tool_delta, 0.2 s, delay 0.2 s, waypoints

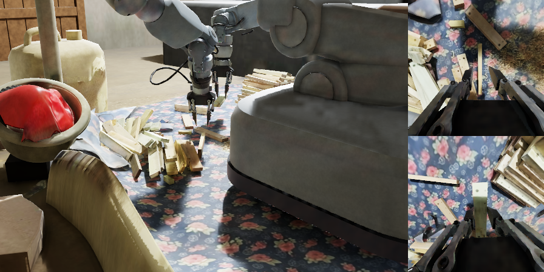R 73 413 1630, -1 100 -5, 97 0 -23, 30. L -5 425 1311, 2 96 30, 100 0 -7, 35. Camera 515, 0 34 94, 100 0 0

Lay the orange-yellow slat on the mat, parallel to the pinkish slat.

R500500500500500500470 L485501528500500500499
